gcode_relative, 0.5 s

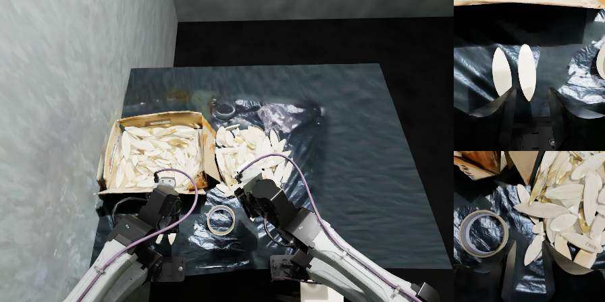R 192 -58 139, 62 49 -61, 62 -79 0, 32. L 135 177 84, 47 -4 -88, -6 -100 1, 39. Camera -48 -10 918, 45 1 -89, -1 -100 -1

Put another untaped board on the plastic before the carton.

T1 G91 G1 X0.0 Y0.0 Z0.0 A0.0 B0.0 C0.0 S32.4
T2 G91 G1 X62.7 Y8.1 Z46.8 A1.7 B-2.1 C-15.8 S39.9
